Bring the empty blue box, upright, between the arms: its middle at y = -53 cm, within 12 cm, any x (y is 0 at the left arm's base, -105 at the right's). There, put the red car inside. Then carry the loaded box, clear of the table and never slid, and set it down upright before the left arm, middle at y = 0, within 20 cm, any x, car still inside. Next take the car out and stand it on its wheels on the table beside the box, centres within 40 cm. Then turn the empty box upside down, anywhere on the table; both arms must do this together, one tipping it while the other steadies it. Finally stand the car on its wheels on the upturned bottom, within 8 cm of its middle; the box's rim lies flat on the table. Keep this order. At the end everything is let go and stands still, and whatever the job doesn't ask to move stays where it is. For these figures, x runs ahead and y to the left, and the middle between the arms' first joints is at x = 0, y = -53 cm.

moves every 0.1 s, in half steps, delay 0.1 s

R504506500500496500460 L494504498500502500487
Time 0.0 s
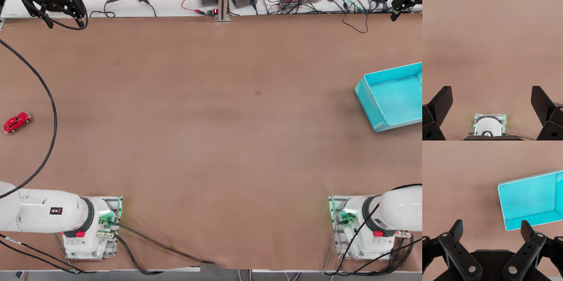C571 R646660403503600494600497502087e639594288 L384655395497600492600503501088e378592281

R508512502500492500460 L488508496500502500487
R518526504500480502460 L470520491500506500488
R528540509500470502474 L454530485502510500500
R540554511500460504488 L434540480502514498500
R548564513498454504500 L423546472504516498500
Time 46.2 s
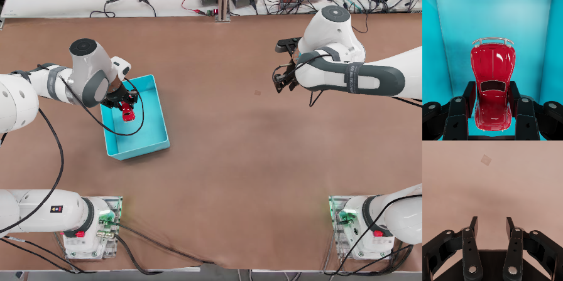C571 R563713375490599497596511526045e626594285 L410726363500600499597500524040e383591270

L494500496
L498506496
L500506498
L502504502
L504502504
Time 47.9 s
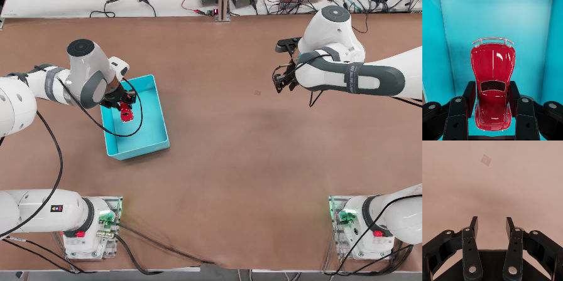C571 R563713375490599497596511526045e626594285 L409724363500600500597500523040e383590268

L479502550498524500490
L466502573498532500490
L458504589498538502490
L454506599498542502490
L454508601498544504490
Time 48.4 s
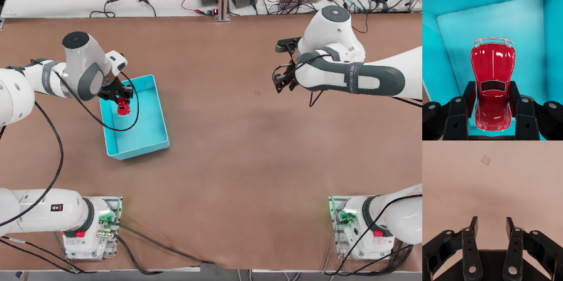C571 R563713375490599497596511526045e626594285 L405724371501600501600498507040e382591273

L454508601496546504490
L454508599496546506490
L454506597496546506490
L452504595496546506490
L452502595496546506490
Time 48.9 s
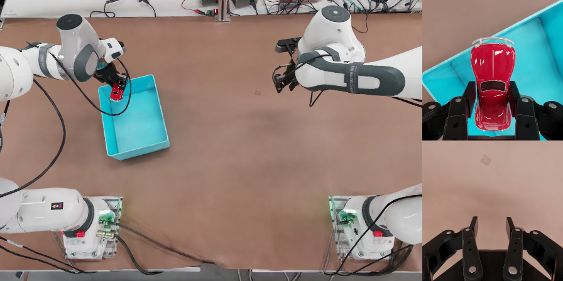C571 R563713375490599497596511526045e626594285 L398725388502600502598498478040e380594287

L450502595496546506490
L450504595496546506490
L448504595496546506490
L448506595496546506490
L448506595496544506490
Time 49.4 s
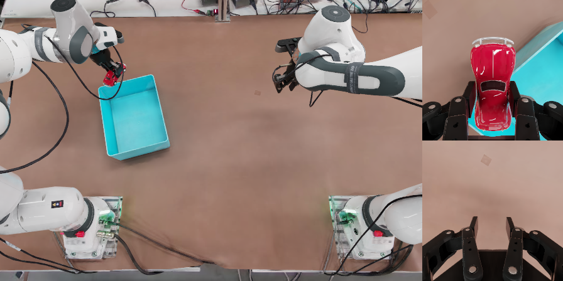C571 R563713375490599497596511526045e626594285 L392724404503600502587499451040e377599298

R496502498500498500460 L448510593496544508490
R490504494502498502460 L448516591496546508490
R474508485506496502460 L452530585494546508490
R461512477510496504471 L454542581494546506490
R445520467514494506486 L456558573496544506490
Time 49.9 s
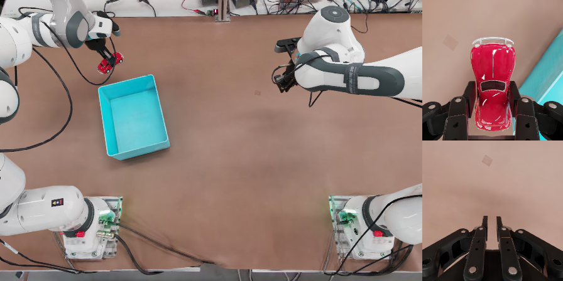C571 R561713374489599498596511526009e626594285 L385726419502600502569500428040e373606310

R439524457518494506500 L458570569496544506490
R437526452520494508500 L465578557496544506490
R439524451520494508500 L471582549498546506490
R443522453520494506500 L477586537498544504490
R445518453520494506500 L483586530500542504490
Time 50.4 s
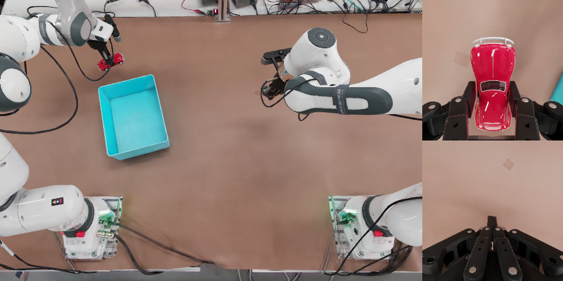C571 R548717368484598508594513532001e624594283 L380739428502600500546499411040e369616321

R443518455520494506500 L485582522500534504490
R443518455520494508500 L488576518500526504490
R441522455520494508500 L490564514500518504490
R441524455520494508500 L490552514500510504490
R439524455518494508500 L490538512500506504490
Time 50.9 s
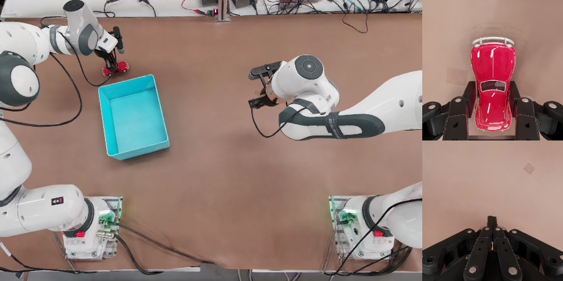C571 R537720361480596518592512536001e622594282 L379752429502600500531499405040e367624327

R437524454518494510500 L488526512500504504490
R437524456518494510500 L488516512500504506490
R437524456518494510500 L486516512500504506490
R439524457516494510500 L486516512500504506490
R435522458516494510500 L486516512500504506490
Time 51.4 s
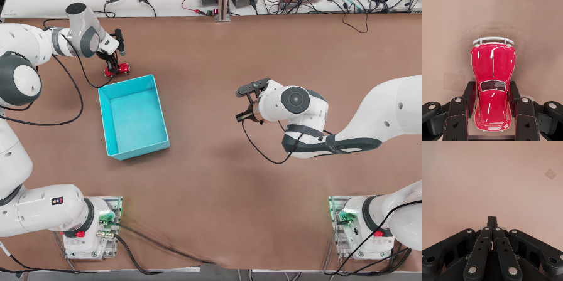C571 R524724353474592531590511542001e617596285 L380756429502600500529499404040e367626328

R431520462516494510500 L486516512500504506525
R427520464516494510500 L486516512500504506525
R425520466516492510500 L486514510500502504525
R423520464516492510500 L488514508500500502517
R423522464516492510500 L494496502
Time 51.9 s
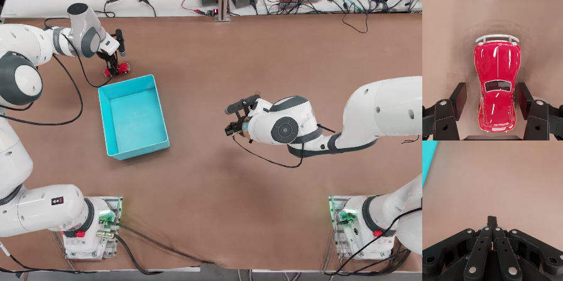C571 R513728345468586540588511547001e609599286 L378757431500600500527500404062e367627329

R423522464516494508500 L498476498
R425522466518494508500 L504442494
R427520466518494508500 L508416490
R431518468518494508500 L521394478496500506476
R435518468516494506500 L529380467494500510476
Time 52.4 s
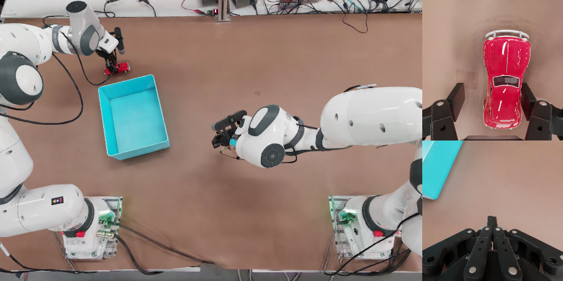C571 R499732338461579548585510552001e600603285 L378755433500600501527501404063e367627329

R447514475512496506500 L531392463494498510478
R449514477512496506500 L543402455492498516495
R450516481512496506500 L553414445489498522500
R454514483512496506500 L553430445489498522500
R450520489514496506500 L563434444489498524500
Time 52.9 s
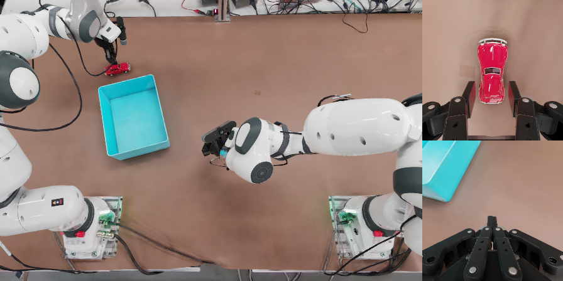C571 R490734334457574553583509555001e594607284 L382740431494600498527499404040e371620325

R446524495514494506500 L563436442487498528500
R454522499512496506500 L547446451489498524500
R448528509512494506500 L553450453489498526500
R442532519514494506500 L557456453489498530500
R435538524516494508500 L565460450487500534500
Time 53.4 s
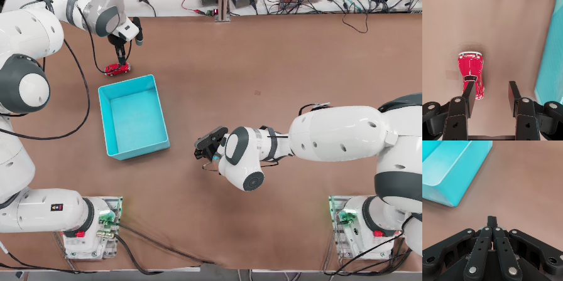C571 R482738333453567557581507558001e588611284 L395732424480598491526496404040e379618323

R429542526518494508500 L577464452485500536500
R427546526518494508500 L583472454485500536500
R425546526518492508500 L583478460487500536500
R446534515512494506500 L557486475491498526500
R450530515510494506500 L551486479491498524500
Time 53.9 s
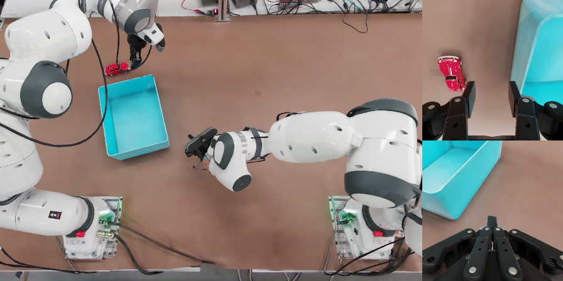C571 R470745340448558563578503562001e578622287 L410726415458589483526493404040e392622324

R454524513510496506500 L541484479491498522500
R454520513510496506500 L541480479492498520500
R466514507508496506500e487530522 L532480483494498516500
R470516503506496506500e491528524 L532480485496498514500
R476514503504496504500 L528480485496498514500
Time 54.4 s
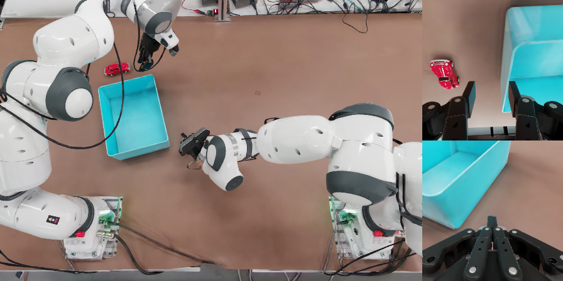C571 R463749343445552565577501564001e573630289 L418726412449583478526491404040e400629327

R480512510504498504500 L526480485496498512500
R482510510 L524480485496500512500
R482510508 L524482485498500512500
R486508504 L518482486498500510500
R488508504502498502500e501516524 L518482486498500508500
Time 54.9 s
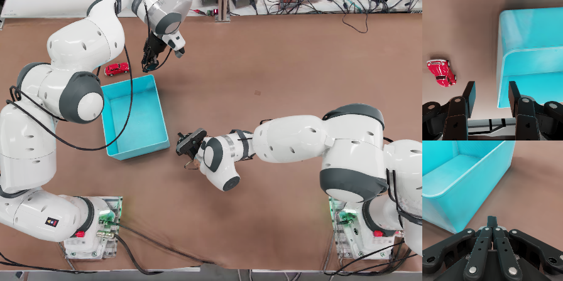C571 R459751345443549566576501565001e572634291 L422725410444579476527490404040e405634328

R488510504e503516526 L518480486498500508500
R490510506504498502500 L518480486498498508500
R494508504 L514480486498498508500
R496506502 L512482488500500506500
R496502498 L508484490
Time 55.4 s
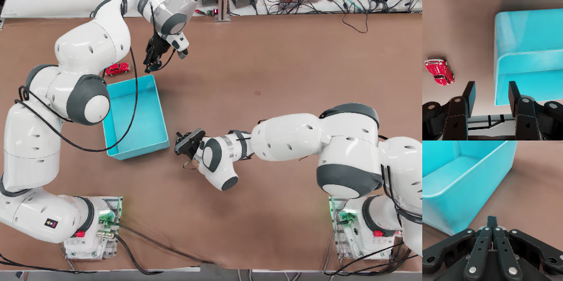C571 R458753346442547567576501565001e571636293 L424725410442577475527490404040e407637328

L506484490
L504482490
L506482490
L506484490
R504502502 L504486490
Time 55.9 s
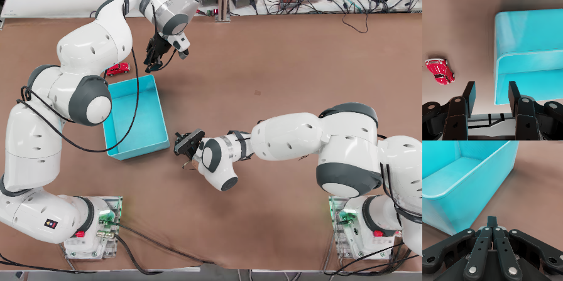C571 R457752346442547567576501566001e571636293 L425724409441577475527490404040e408637328

L502490492
L498492494
L496496496
L496498496
L498502494
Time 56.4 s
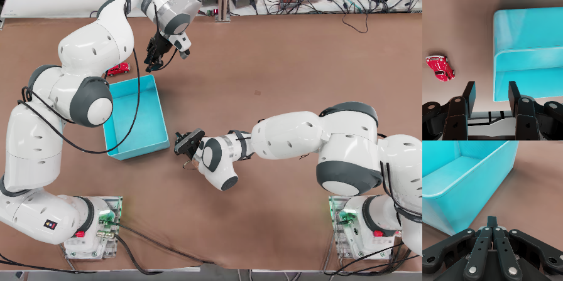C571 R457753346442547567575500566001e571637294 L425723409440576476527491404040e409637328

L500504494
L500504494
L500504494
L500502494
L500502496
hold
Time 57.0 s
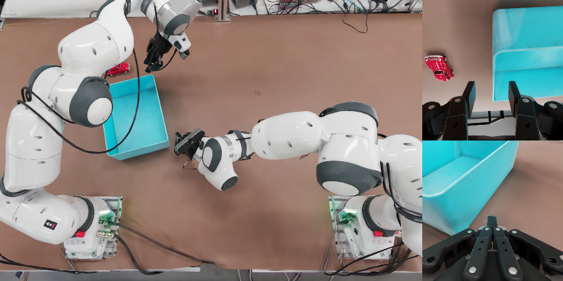C571 R457753346442547566575500566001e571637294 L425723409440576475527491404040e409636328

hold
hold
hold
L502502502
L504504502
L504502502
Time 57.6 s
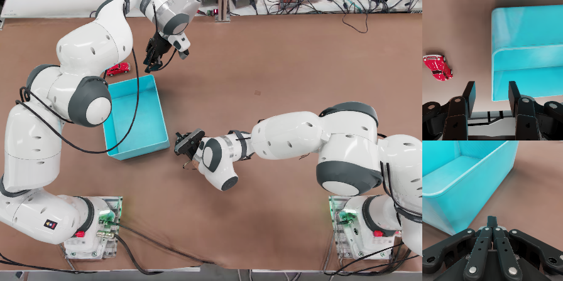C571 R457753346442547567575500566001e571637294 L425723408440576475528490404040e408636327

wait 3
L498506500
L496510498
L488522496
L482532492
L472542487
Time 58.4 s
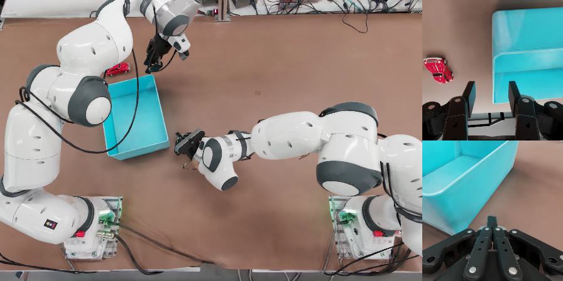C571 R457753346442547567575500566001e571637294 L424725408440576475527490404040e408636328

Re506500512 L468548485
Re506500514 L464552481
L464552481
L466546483
R502502504 L468540485
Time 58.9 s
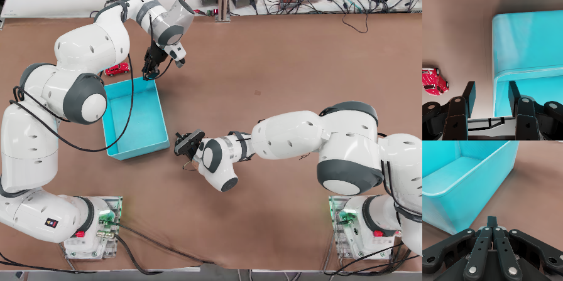C571 R457753345442546567575500566001e572637294 L420734406441577475527489404040e406635328

L474526489
L480516494
L486506498
L490498502
L492494504
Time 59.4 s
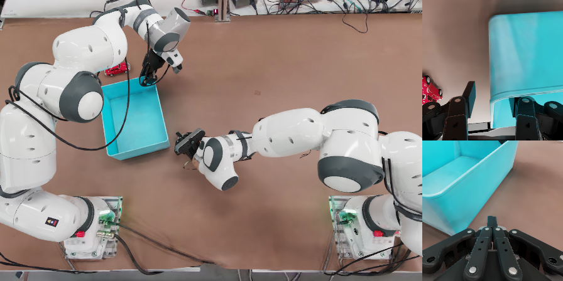C571 R457753346442547567575500566001e572636296 L416741403442577474528488405040e404633328

L492494506
L492494506504500504460
L492496506502500504460
L492498506502500504462
Re504502510 L494500506502500504479
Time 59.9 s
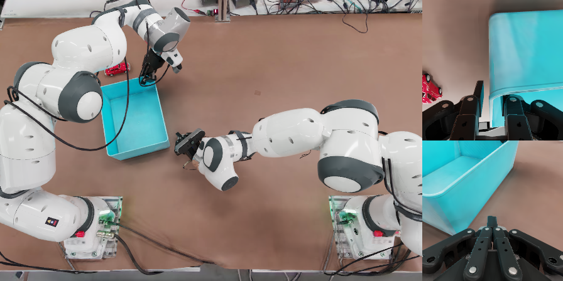C571 R457753346442547566575500566001e572636296 L416740403441577474528490405013e403633328

Re504502510 L496500504
L496500504500500502495
L494478502502500498495
L492458502502502494495
L492428502504502488495
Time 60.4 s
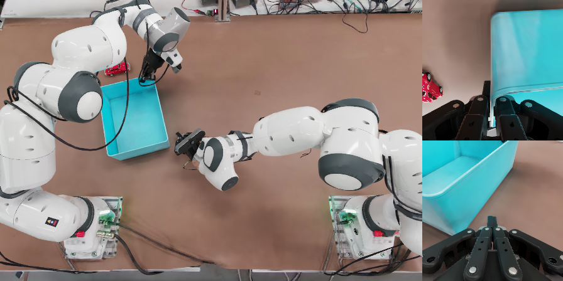C571 R457753346442547567575500566001e573637297 L415740404441577475528490405005e403632328

L492404500504502480495
L494394494505502478495
R494498500 L508390486503502470495
R490498500 L520392480499504466495
R488500498 L528402481499504466495
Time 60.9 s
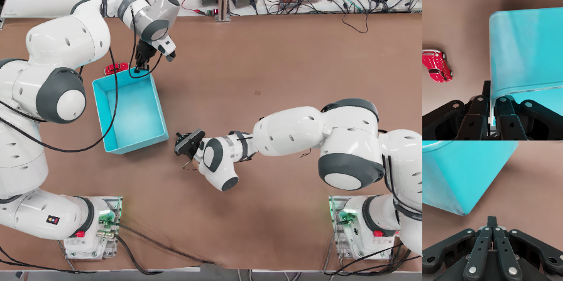C571 R457753345442547567575500566001e573637297 L414725407448583480529495404005e398622322

R480500498 L546412487499506466495
R474500497 L562422493501506464495
R470502497 L572430498501506466495
R470504497 L580436502501506464495
R468504495e490524506 L586438506501506464495
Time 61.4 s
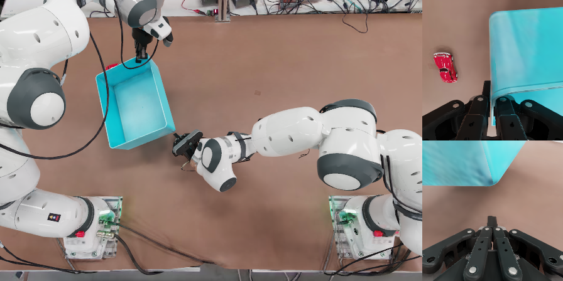C571 R455752345441546566575500567001e572637297 L420711408462591484527495404005e394613316

R472506495 L578446508499504468495
R472506495 L584444514501504466495
R474508497496504498500 L592444520501506464495
R470508497496504498500 L599442524503506456495
R464506495496504498500 L603438524505506450495
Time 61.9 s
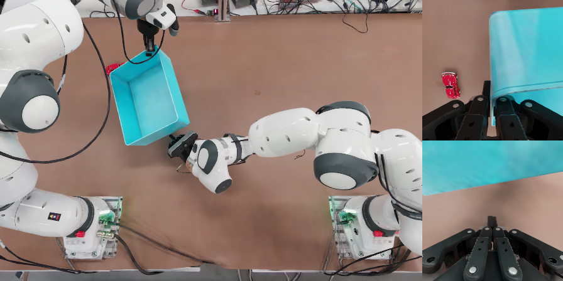C571 R450752343440545566574499568001e571640297 L432703410476597489526495404005e393611313

R462508493496504498500 L587440522507506446495
R464508491494504498500 L570442516509506444495
R472504493494504498500 L536452503509506446495
R480498494496504500500 L508462490509504450495
R488492494 L485472478509504454495
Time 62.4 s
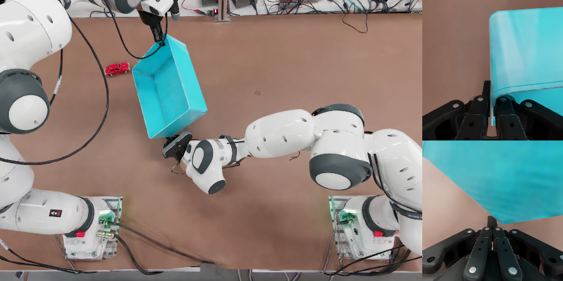C571 R445751343441546566574499567001e570644298 L446696416508600497523495403005e388607310

R492490492 L473478471509504458495
R494486490 L465480467509504460495
R494480490 L465482465509502462495
R496476492 L465482465511502462495
R500470494 L465482467511502462495
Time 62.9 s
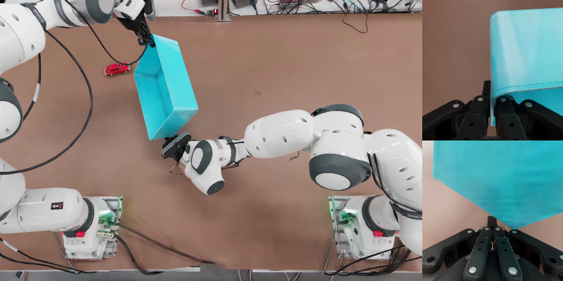C571 R445751342441546566574500567001e569644298 L438695414532595502521495402005e381600301

R502466496 L467482469511502460495
R504464496 L467480471511502460495
R506466496 L469480475511500460495
R508468496 L471482475511500462495
R510470496 L473486475511502462495
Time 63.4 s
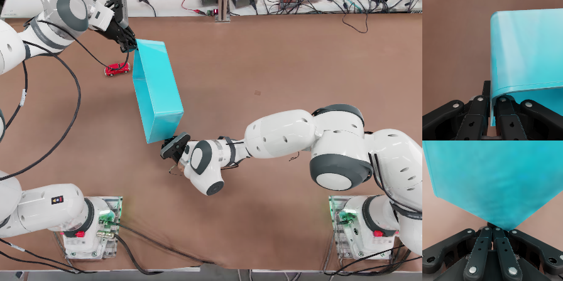C571 R444750341440546566574500567001e570644297 L427696410551585507520496402005e377596293

R512470496 L475488475513502462495
R512466496 L473490475513504460495
R512464496 L471490477513504460495
R510460498 L470492479513504460495
R510460500 L470494481513504460495
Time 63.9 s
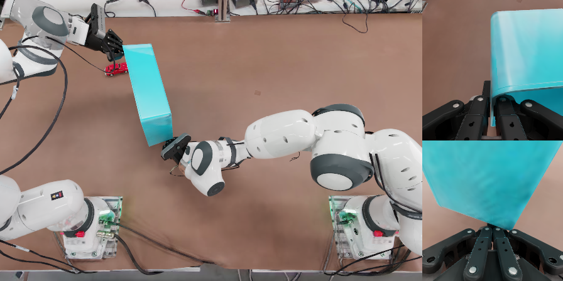C571 R445751340441547566574500567001e570643297 L417698406568572513521498402005e374595290

R510462502 L472498483515504460495
R512462504 L474502485515506458495
R512464506 L478508489515506458495
R514464508 L478512493515506458495
R514464510 L480516496517506456495
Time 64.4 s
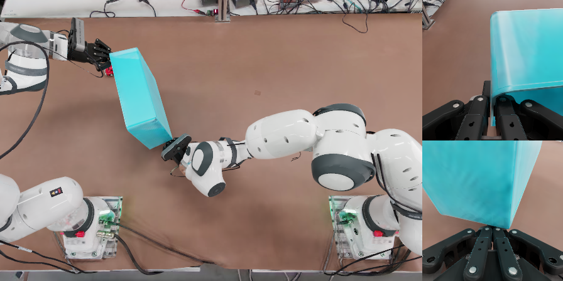C571 R445750339441547565574500567001e570642297 L409701402580558517521499402005e370596291

R514464510 L480518498517504456495
R514464512 L482518500517504458495
R514462514 L486516504517504460495
R512460516 L496506508515502468495
R512458518 L500502514515502470495
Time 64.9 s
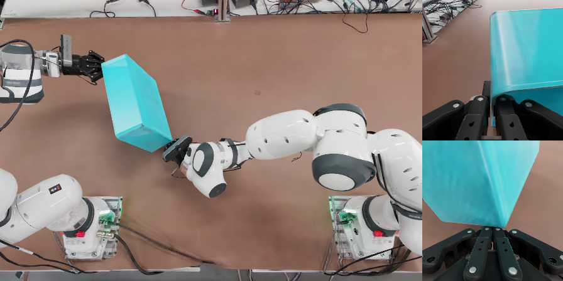C571 R446751338441548565574499568001e570642297 L400708398591538519520500402005e360601299

R510456520500506504500 L504496518515502474495
R510454520500506504500 L506492520515502476495
R508454518500506504500 L506492520515502476495
R508454518500504504500 L510488520512502480495
R508456518500504504500 L508490520512502480495
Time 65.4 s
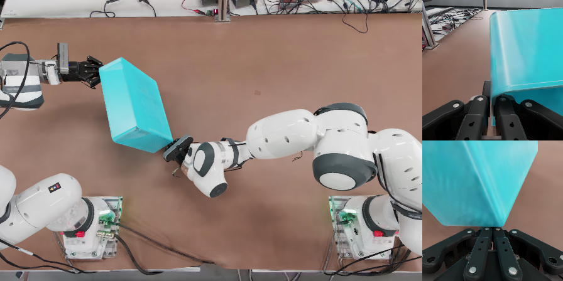C571 R447752339441548565574499568001e570641297 L398712397594529520521500402005e355605303

R506456518500504504500 L508492520514502480495
R506460516500504504500 L508494518514502480495
R504466512498504504500 L510494516514502482495
R502470512498504504500 L512492516512504486495
R500472510 L516488514512504488495
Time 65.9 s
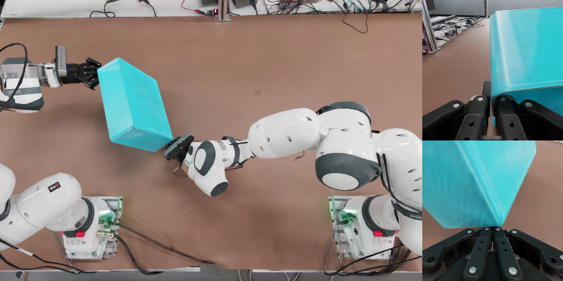C571 R448749340441548565574499567001e571639297 L396713397595523521521500402005e352607305

R500478508 L518486512512504490495
R498486504 L520488508512504490495
R498496502 L522490507510506492495
L522490505510506492495
R496504502 L522490505510506492495
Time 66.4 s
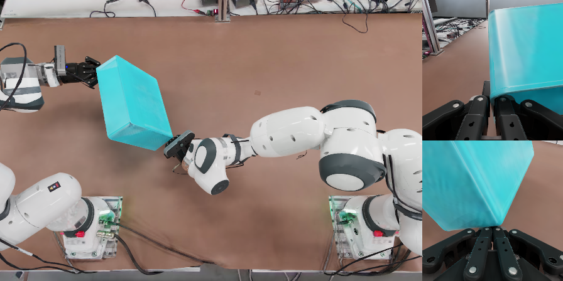C571 R449746341441548566575500567001e572637296 L396712399595522522522501402005e351608306

R496504502 L522492505508504492495
R496502502 L520494504508504492495
R496502502 L520492504508504494495
R496502502 L520492504508504494495
R496502502 L518492504506504494495
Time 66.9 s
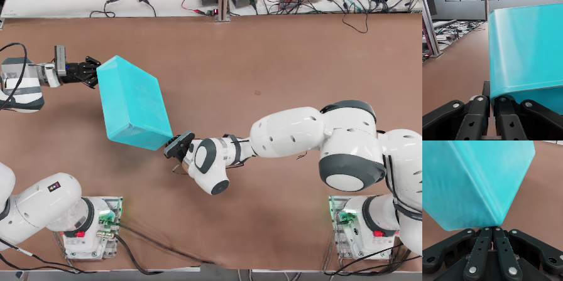C571 R449746341441548566575500566001e572637296 L396712399596521521521502402005e351608306

R496502502 L518492504506504494495
R496502502 L518492504506504494495
R496502502 L518494504506502494495
R494502502 L518496504504502496495
R494502502 L516496502504502496495
R494502500 L516496502504502496495
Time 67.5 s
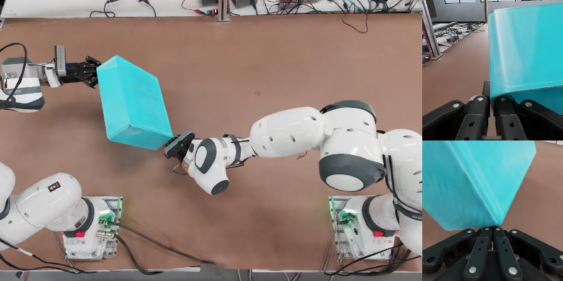C571 R449746341442548566575500566001e572637296 L396712399596519521521504402005e350609307

R494502500 L516496502504502496495
R494502500 L516496502
R494502500 L516496502
R494502502 L516496502
R494502502 L516496502
R494502500 L516496502
R494502500 L512500502504502492495
R496502502 L510506500504502490495
R496502502 L504514500506502484495
R496500502 L498520498508502480495
R496500504 L494524498509502476495
R498500504 L492528498509502476495
R498498504 L492530498509502476495
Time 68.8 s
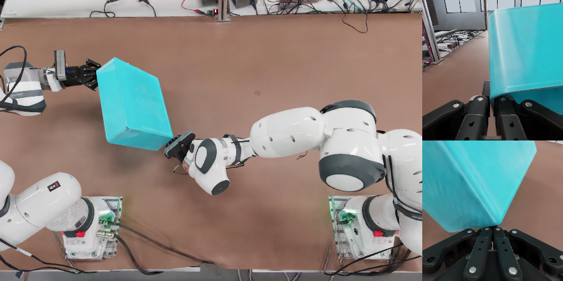C571 R449747341442548566575500566001e572637296 L395715398597512521521504402005e346613310

R498498504 L492530500509502476495
R498498504 L496524500508502480495
L498520500508502482495e456552519
L502510500506504488523e466536509
R496500498 L506502500506504492523
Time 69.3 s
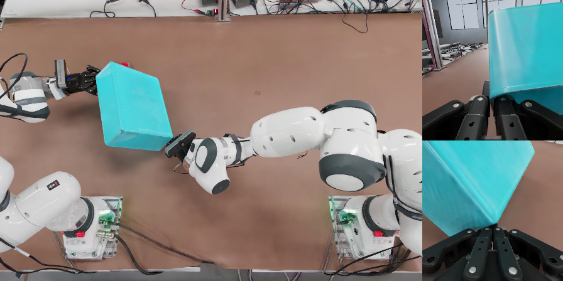C571 R450746341442548566575500566001e572637296 L392720398597500523523504403005e339622315

R496500496 L508496498504504496523
R498510490 L502492506504502500510
R496520484 L482490506
R494526482 L464492499
R488526480498494498500 L444508495502498508500
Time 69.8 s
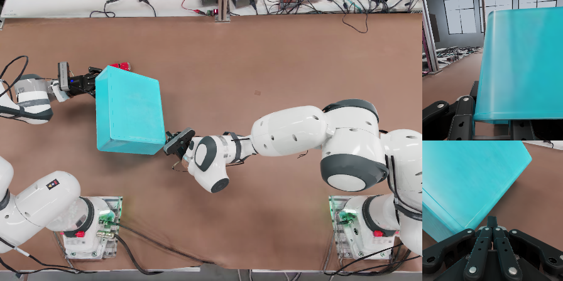C571 R449743343442546567575501566001e573636296 L394722396598497520520505402028e337624315

R482526482498492498500 L428522492500498514500
R476526481498490498500 L418536494498498518500e472502479
R470528481498486498500 L416544496495498522500e472504481
R466532479498486496500 L420550500495496524500
R464536481498486496500 L426552504493496522500
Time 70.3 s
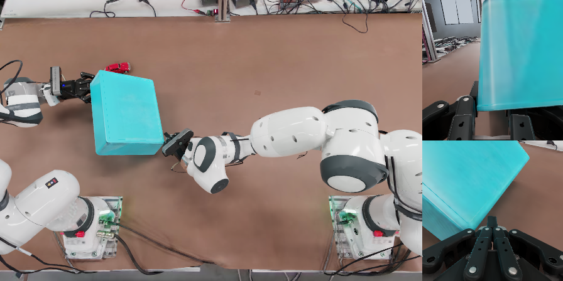C571 R447742341440545566574501568001e572636296 L383728391598506519519506402028e334624313

R464536481498484496500 L434560506491496524500
R462538481498484496500 L438568507489496526500
R464536481498484494500 L442574509489496528500
R464536483498484494500 L446578509489498528500e488516504
R464536481500484494500 L450580509487498530500e490516506
